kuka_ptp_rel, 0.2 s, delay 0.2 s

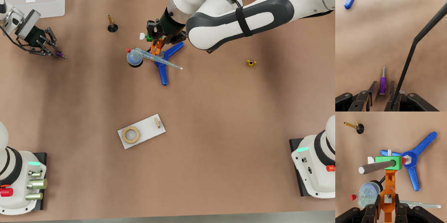R joints 7 18 46 -120 -3 152 62, 378 9 225, 7 37 -93, -15 -92 -37, 26. L joints 22 41 -18 -111 -29 120 148, 494 450 15, -33 -60 -73, -87 48 -1, 27. Camera -185 -6 1067, 34 0 -94, -5 -100 -2

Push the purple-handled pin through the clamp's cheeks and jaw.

R: GRIP(0.3)
L: PTP_REL {A1 0.09, A2 0.04, A3 -0.09, A4 0.07, A5 0.10, A6 -0.01, A7 -0.08}
L: GRIP(27.1)
